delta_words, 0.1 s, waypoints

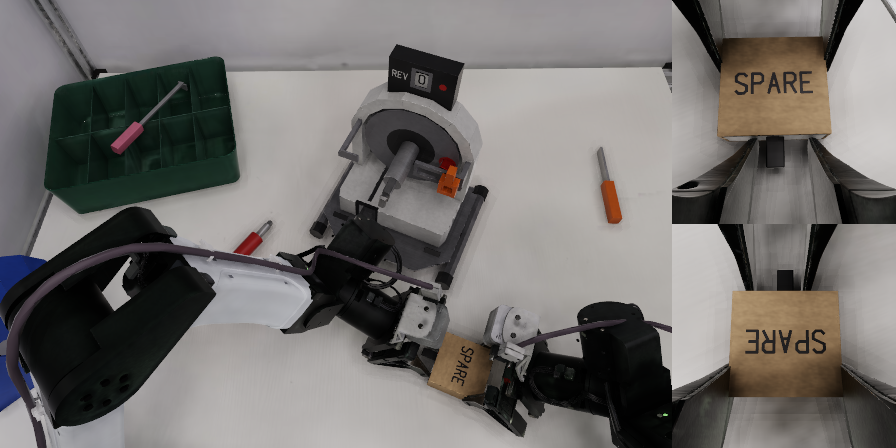R 152 681 160, -77 54 34, 40 0 92, 72. L 89 681 182, 81 43 -39, -43 -2 -90, 34. Camera 703, -5 86 50, 100 5 0

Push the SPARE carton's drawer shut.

R right 0 tipaway 0 close 12 L right 2 up 3 away 5 tipaway 1 tipright 1
